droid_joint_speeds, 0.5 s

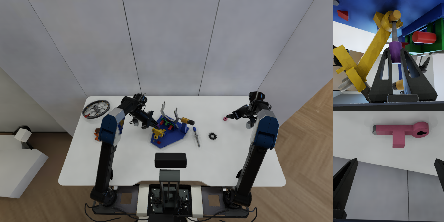R joints -15 129 -99 38 24 136, 464 -390 65, 45 29 -84, -55 84 0, 96. L joints -19 133 -110 58 -44 -102, 358 77 78, -14 -70 -70, 98 -20 0, 14. Camera -139 4 951, 57 2 -82, 2 -100 -1

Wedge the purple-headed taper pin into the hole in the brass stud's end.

[0.00, 0.00, 0.00, 0.00, 0.00, 0.00, 0.00, 0.00, 0.00, 0.08, -0.08, 0.00, 0.00, 1.00]
